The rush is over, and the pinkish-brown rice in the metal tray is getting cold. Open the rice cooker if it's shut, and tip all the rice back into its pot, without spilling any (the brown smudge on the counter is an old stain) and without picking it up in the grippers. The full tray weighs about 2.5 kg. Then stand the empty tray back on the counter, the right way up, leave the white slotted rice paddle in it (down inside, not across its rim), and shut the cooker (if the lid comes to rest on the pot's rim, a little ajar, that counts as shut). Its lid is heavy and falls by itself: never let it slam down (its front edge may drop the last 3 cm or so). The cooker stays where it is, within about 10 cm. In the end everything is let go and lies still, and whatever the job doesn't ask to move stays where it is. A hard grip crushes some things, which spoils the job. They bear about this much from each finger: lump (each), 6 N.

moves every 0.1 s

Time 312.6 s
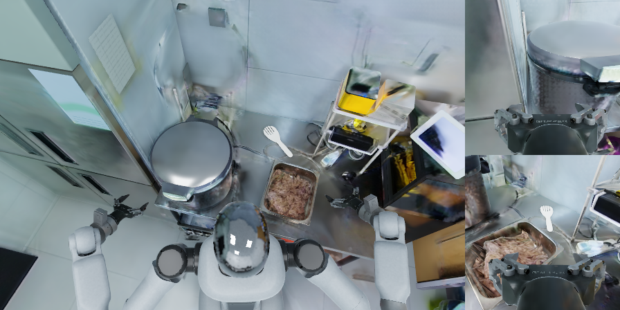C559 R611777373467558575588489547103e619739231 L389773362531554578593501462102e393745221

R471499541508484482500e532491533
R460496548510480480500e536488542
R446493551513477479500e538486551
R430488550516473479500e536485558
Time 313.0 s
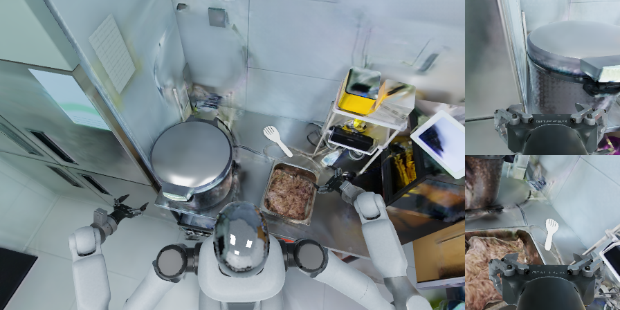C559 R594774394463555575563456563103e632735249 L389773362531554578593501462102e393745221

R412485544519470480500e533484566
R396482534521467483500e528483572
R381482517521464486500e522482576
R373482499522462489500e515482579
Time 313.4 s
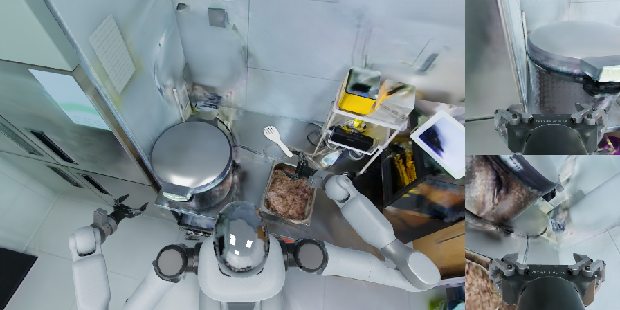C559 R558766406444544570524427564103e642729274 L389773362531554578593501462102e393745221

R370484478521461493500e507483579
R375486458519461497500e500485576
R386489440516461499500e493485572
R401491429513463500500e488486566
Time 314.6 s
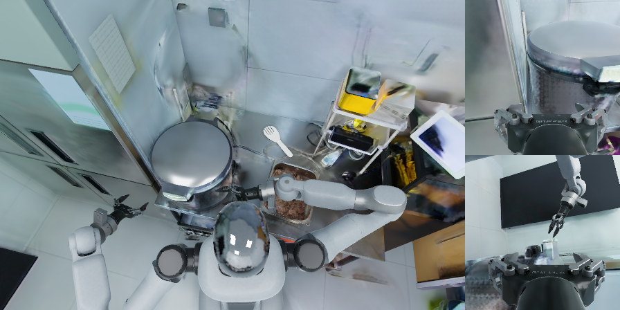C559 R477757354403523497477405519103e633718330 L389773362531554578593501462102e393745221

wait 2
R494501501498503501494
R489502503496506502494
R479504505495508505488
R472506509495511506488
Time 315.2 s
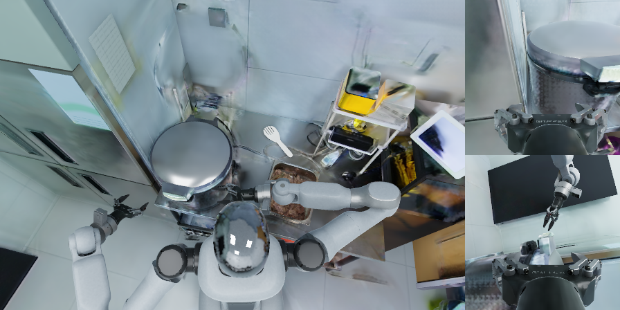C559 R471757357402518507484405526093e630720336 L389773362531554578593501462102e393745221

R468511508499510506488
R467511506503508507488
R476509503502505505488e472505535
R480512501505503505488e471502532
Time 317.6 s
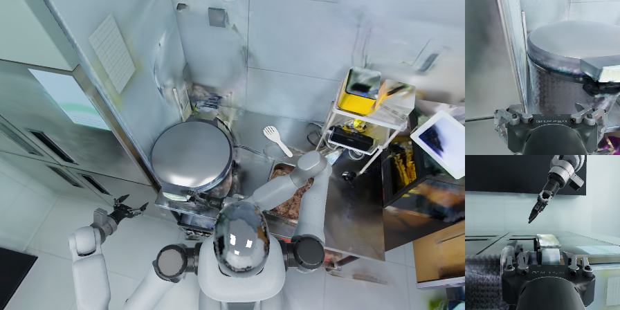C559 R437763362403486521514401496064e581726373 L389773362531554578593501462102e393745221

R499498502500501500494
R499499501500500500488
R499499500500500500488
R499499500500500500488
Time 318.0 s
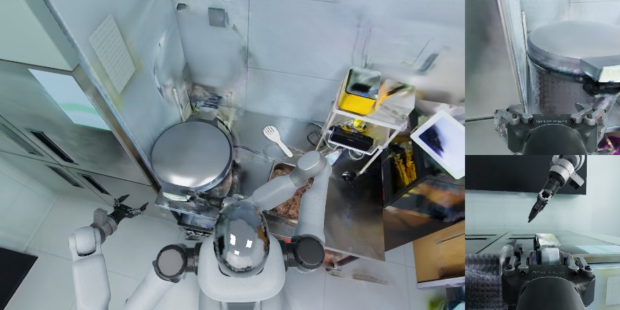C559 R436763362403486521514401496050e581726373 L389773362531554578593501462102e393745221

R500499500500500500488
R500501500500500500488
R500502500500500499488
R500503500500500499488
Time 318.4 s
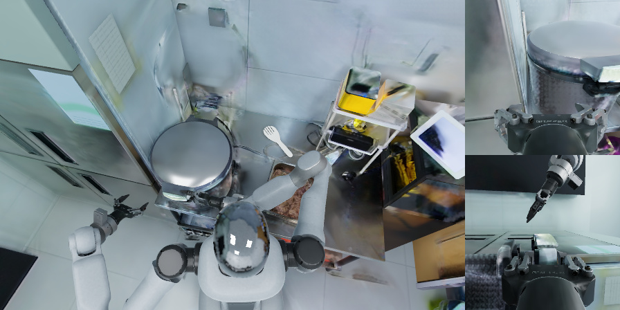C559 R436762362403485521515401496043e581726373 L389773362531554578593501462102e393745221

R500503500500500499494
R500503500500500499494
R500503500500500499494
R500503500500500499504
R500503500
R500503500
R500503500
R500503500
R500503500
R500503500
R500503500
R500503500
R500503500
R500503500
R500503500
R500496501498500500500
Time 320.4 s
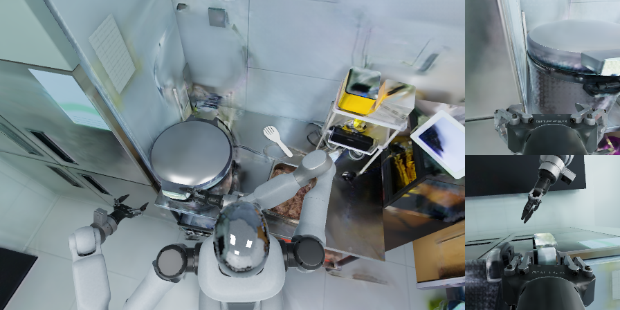C559 R437756364403489523513401509042e585722372 L389773362531554578593501462102e393745221

R503438512491501507500e518472491
R504436515491501507500
R505436518491501507500
R506435522491501507500
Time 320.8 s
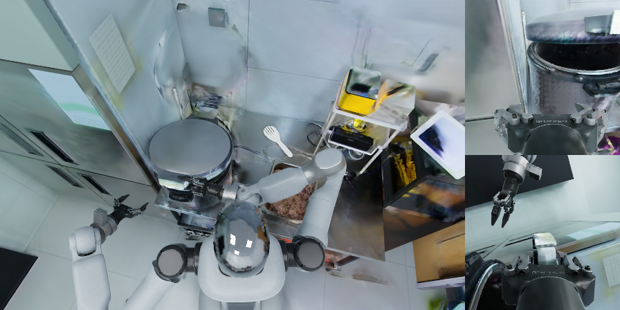C559 R438736368404489524518405527043e592713368 L389773362531554578593501462102e393745221

R506437524491502507500
R507438528491502507500
R508439530491502507500
R509440534491503507500
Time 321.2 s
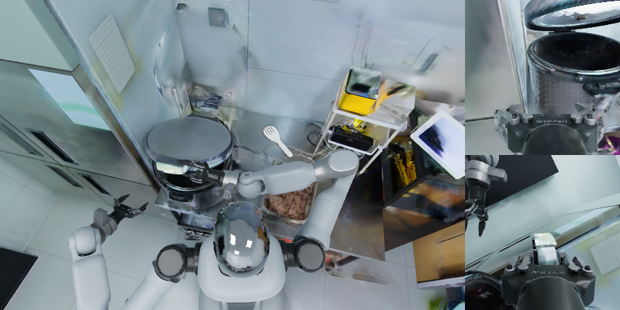C559 R439718376404489526522413544043e599708364 L389773362531554578593501462102e393745221

R510442536491503506500
R511443540491503506500
R511445542491503506500
R512448545490503506500
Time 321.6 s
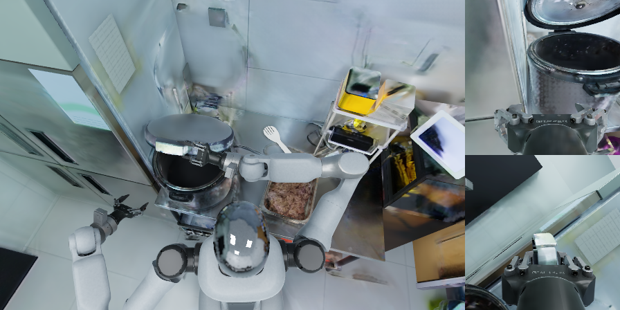C559 R442701388405490528526423558043e603704360 L389773362531554578593501462102e393745221

R513450547490504506500
R514453549490504506500
R514456549490504506500
R515459552489504505500
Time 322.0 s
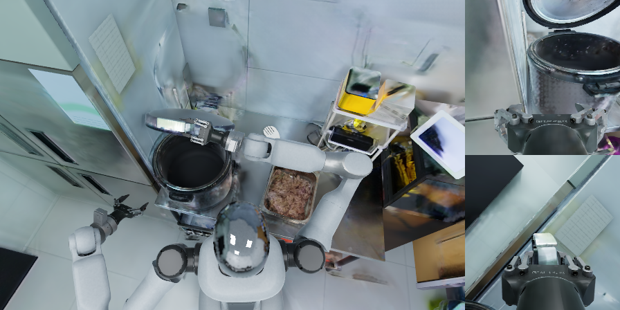C559 R445686403406490531530435570043e603702360 L389773362531554578593501462102e393745221

R515462552489504505500
R514468549490504504500
R513473545491503504500
R512478539493503503500
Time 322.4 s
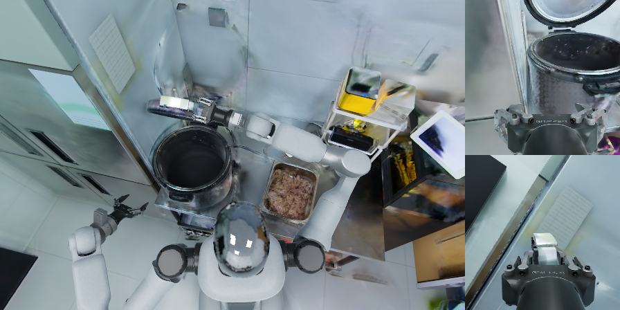C559 R449676419406491533533448579044e601701361 L389773362531554578593501462102e393745221

R512480539493505504500
R512481540492507505500
R512483538493507505500
R512485539493507505504
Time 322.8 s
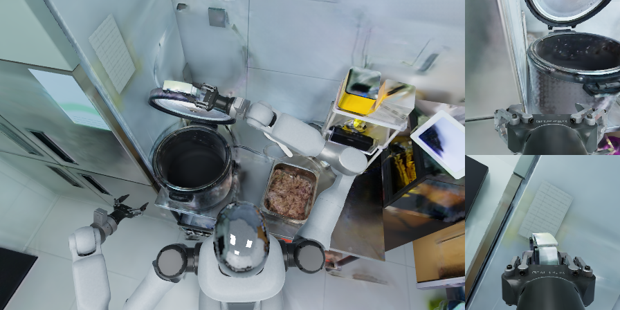C559 R452670431409490540540459582046e598701362 L389773362531554578593501462102e393745221

R512485541492507505500
R512487539492507504500
R511489538492506504504
R511490540492507504500
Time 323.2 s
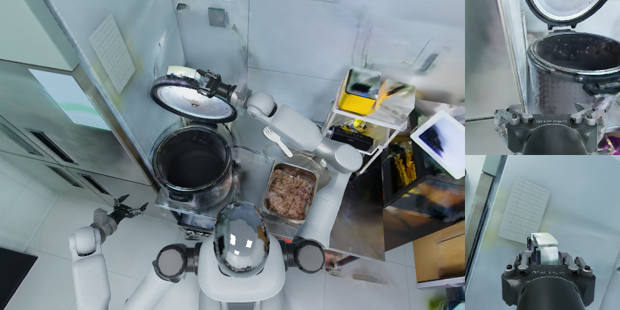C559 R455666445412491547548471583049e594700365 L389773362531554578593501462102e393745221

R511491538493507504500
R510493537492506504504
R511494538491506504500
R510495536492506503500
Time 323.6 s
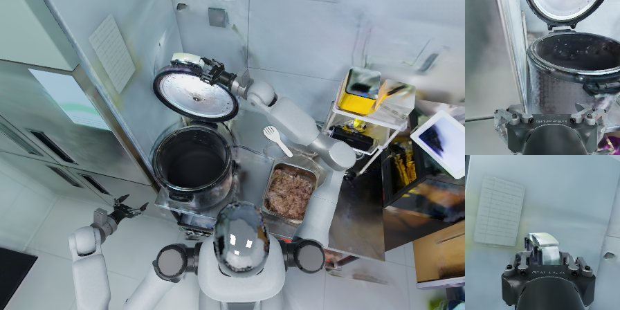C559 R459664459416493554555483582052e588699367 L389773362531554578593501462102e393745221

R509497536492506503504
R509498537492507503500
R509498535492506502500
R508500534492506502504
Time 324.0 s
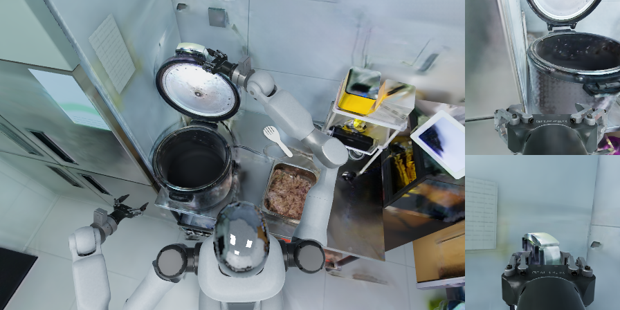C559 R462663473421497561561495579054e582698369 L389773362531554578593501462102e393745221

R508501534492507502500
R507501530493507502500
R504500520496504501504
R502501516496503501500
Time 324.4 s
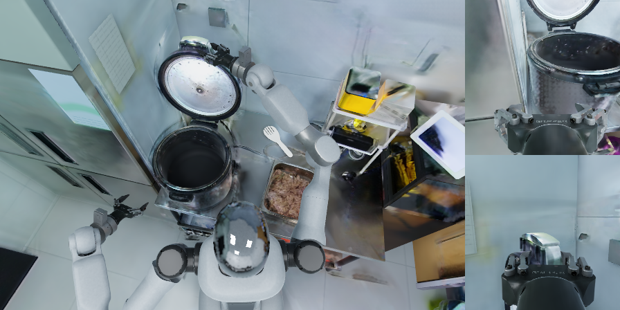C559 R465664483426501567567503574056e575697370 L389773362531554578593501462102e393745221

R502501514496503501500e488489499
R501500513497503500500e489488498
R500500510498502499504
R500500508499502500500
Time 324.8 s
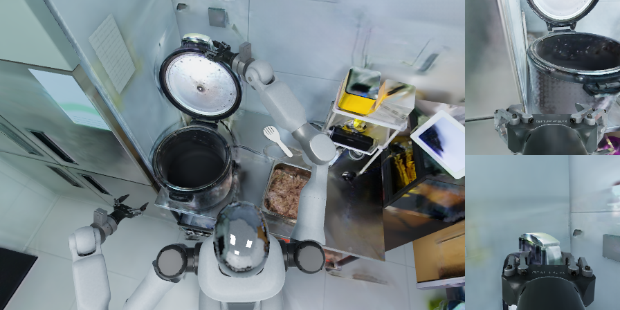C559 R466665488428504569569508572057e571694370 L389773362531554578593501462102e393745221

R499499506499502500500
R498499505
R498499504499501500500
R498499503e495492498
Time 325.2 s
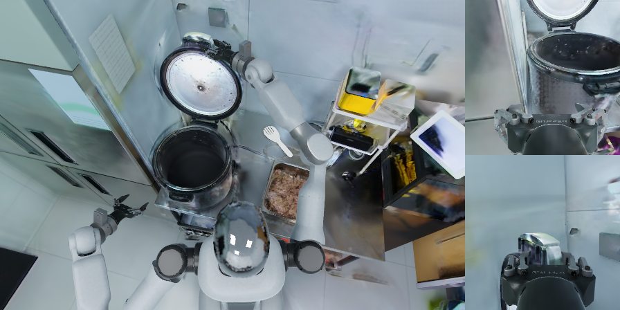C559 R467666491429505570571509570058e569694370 L389773362531554578593501462102e393745221

R498499503499501500500e495491497
R498499503
R497499501
R496498499
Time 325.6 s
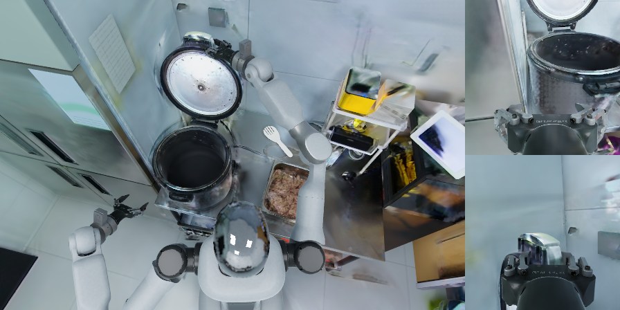C559 R468666492430506571571510570058e568692370 L389773362531554578593501462102e393745221

R496498498
R496498498
R496498498
R496498498
R496498498
R496498498
R496498498
R496498498
R496498498
R496498498
R496498498
R496498498 L502498503e498500502
R496498498 L508494510502502499500e492499506
R496498498 L518487521504504499500e484497514
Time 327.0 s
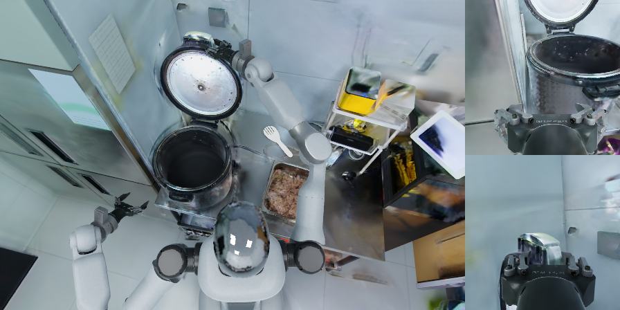C559 R468666492430506571571510570058e568692370 L391771365533553578592501461102e390744223

R496498498 L528481531504506498500e476495522
R496498498 L540476537505509497500e469493530
R496498498 L550473541506510496500e466491537
R496498498 L559472541505510495500e465489543
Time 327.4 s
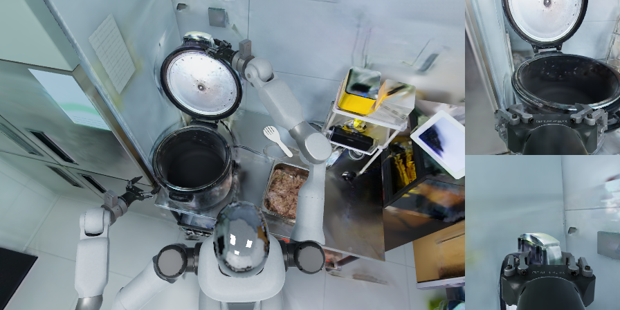C559 R468666492430506571571510570058e568692370 L407760381544545578587499451102e378741236

R496498498 L570472539504512495500e464487551
R496498498 L579473535502513494500e465485559
R496498498 L586476528500513494500e469483565
R496498498 L591481519498513494500e474480569
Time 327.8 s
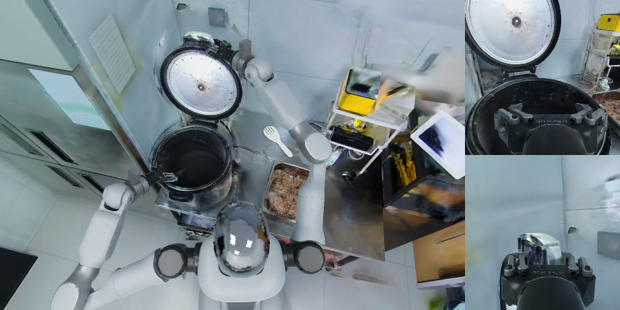C559 R468666492430506571571510570058e568692370 L439749396561538570577493437102e364734260

R496498498 L595488509495513495500e481478573
R496498498 L595495499493513497500e488476576
R496498498 L594503489491514499500e495475577
R496498498 L589510479489513500500e503476576
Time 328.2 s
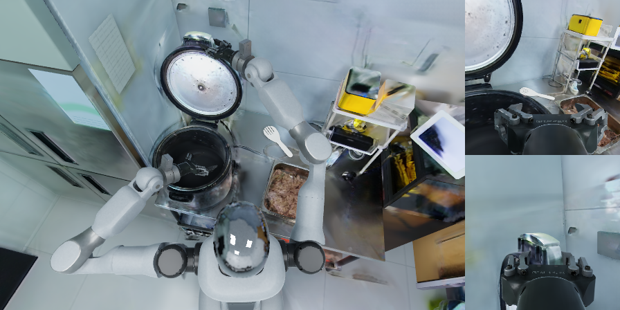C559 R468666493430506571571510570058e568692370 L478747396574541553564481426102e360724291

R496498498 L582517470488512502500e510476573
R496498498 L574523462488512506500e516475568
R496498498 L564527457489511508500e521477564
R496498498 L553529454489510509500e525479557
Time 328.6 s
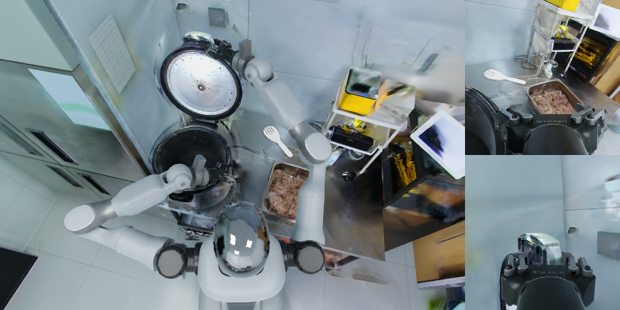C559 R468666493430506571571510570058e568692370 L507757381577555533554471421102e366715319

R496498498 L542530453490509509500e526481549
R496498498 L532529456492508510500e527483542
R496498498 L523527460493507509500e525486535
R496498498 L516522466495506508500e522489527
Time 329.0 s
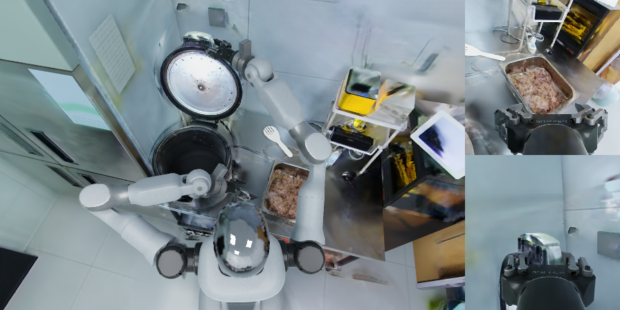C559 R468666493430506571571510569058e568692370 L519768364572568517550468419102e375708336

R496498498 L510516476496504506500e517492519
R496498498 L506509485498503504500e510495511
R496498498 L502504495e504498504
R496498498
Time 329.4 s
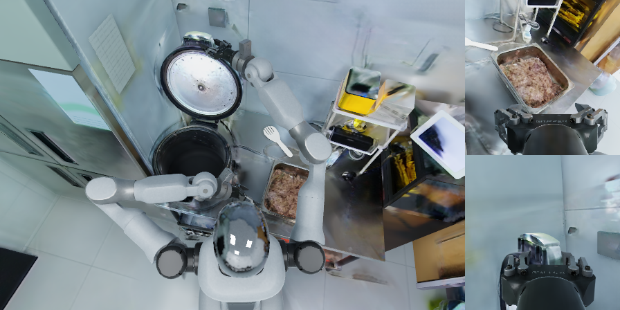C559 R468666493430506571571510569058e568692370 L522772359569571513548468418102e379707341

R496498498
R496498498
R496498498
R496498498
R496498498
R496498498
R496498497
R496498497
R496498497
R496498497
R496498497
R496498497
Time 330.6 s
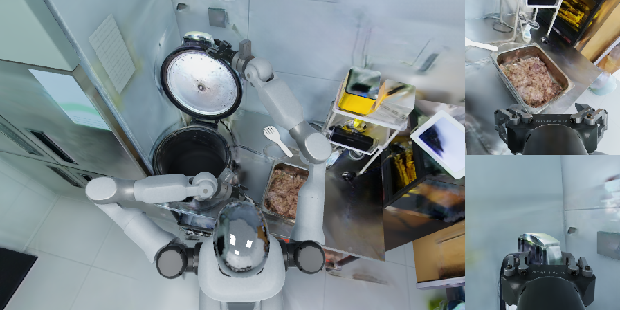C559 R468666493430506571571510569058e568692370 L522772359569571513548468418102e380706341

R496498497500500500529
R496498497500500500529
R498498498500499500522
R503499502500500500507
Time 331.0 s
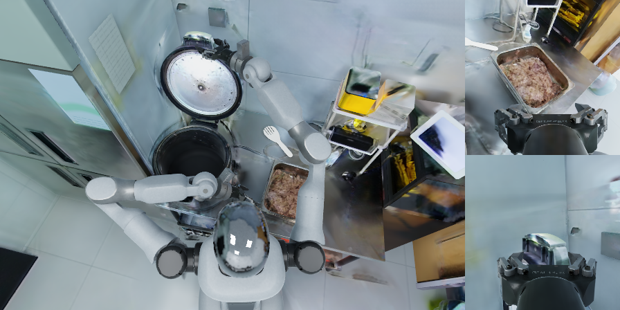C559 R466666491429506570571510570085e568692370 L522772359569571513548468418102e380706341

R504500503
hold
hold
R508500492 L501502500500501500500
R516499484 L503505499501502500500
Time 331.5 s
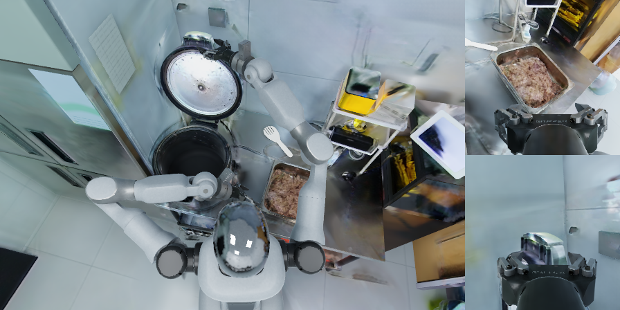C559 R468666490430506571571510569086e571692369 L522772359569571513548469418102e380706341

R522496477 L506508499501504500500
R523496473 L507510498500505500500e509488506
R518497476 L505509499500504500500e509483504
R519503477501496497500e530493485 L504508501501504500500
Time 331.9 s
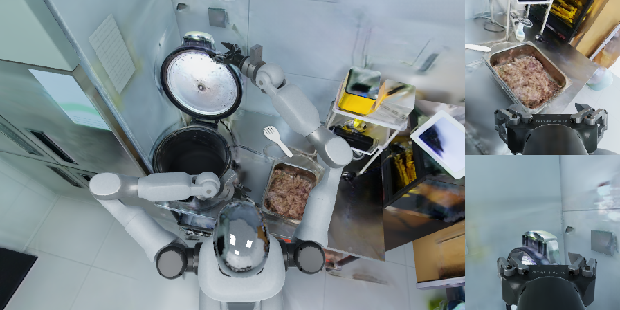C559 R477665481429507570570509570086e585692365 L524775358570571509542470414102e383703344

R521510475501493493500e530489482 L505508500501504500500
R527511480502494492500 L505509500501504500500e510488506
R526516483500494493500 L506509499501504500493e512484505
R524521483499495493500 L505508501502504501493
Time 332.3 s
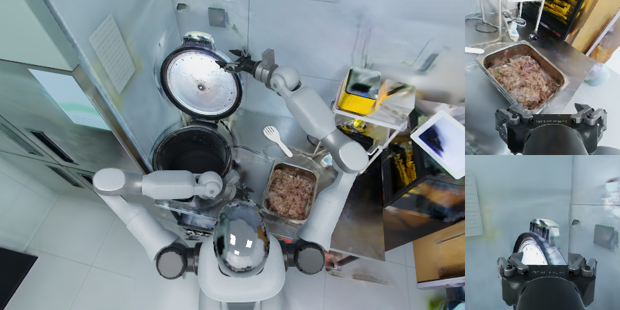C559 R487670473424513564564502577086e596690359 L527778358570571506536472411098e387699346

R525522484499496493500e522494482 L505508500501504501494
R524522484499496494495e521492481 L505507499501504500491
R525524485499497494495 L505509499501504500492e512486505
R524525486498497494500 L505508499501504500494e514482505
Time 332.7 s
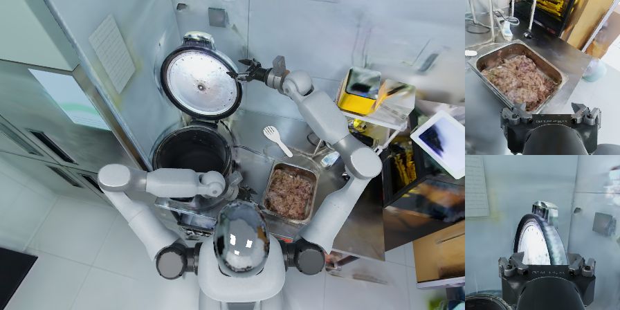C559 R497679467422521559560497580082e605689352 L529781357570571503530474408089e390697349

R522526486497497494493 L504508501502504501491
R522526487498497494494 L505508500501504501492
R522527487498497494500e513493483 L506507499501504501495
R522528487497498494494e512491483 L505507500501504500492e513489505
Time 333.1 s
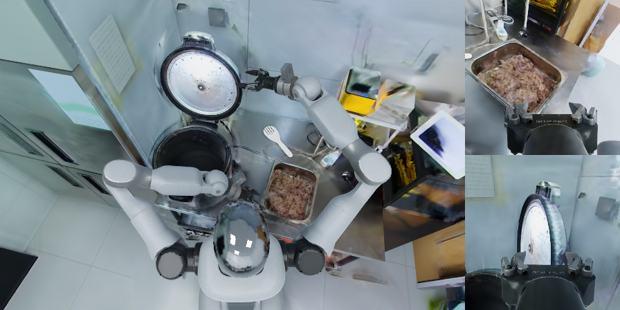C559 R506690462422529555556495583076e611688347 L531783357570572500525476406080e395694351

R523527488497498494494 L505508499501504500493e514487504
R522527488497498495500 L504508501502503501494
R522529489497498495493 L505507500502504501491
R521529488497498495494e509496486 L505507500502504500492
